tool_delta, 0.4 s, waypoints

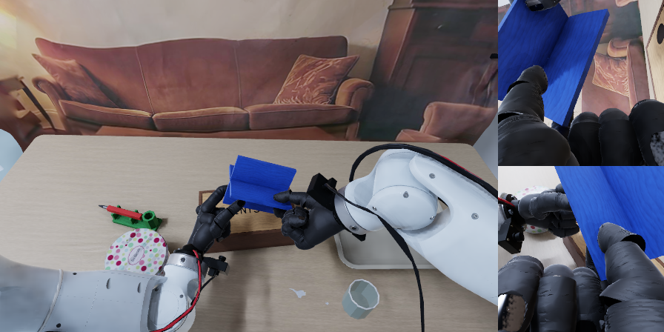R 48 464 345, -53 17 83, 34 -85 40, 6, tips 16 -139 183, 9 -156 184, -6 -136 119, 4 -134 105, 26 -135 103. L -23 480 368, 70 -66 29, -13 28 95, 27, tips 16 134 191, 19 172 188, -1 143 106, 14 142 90, 39 133 86. Camera 686, -1 73 69, 100 1 0

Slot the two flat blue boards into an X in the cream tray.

R458566472476485523494t499500500i500499500 L490494480470503485507t499499500i499502501
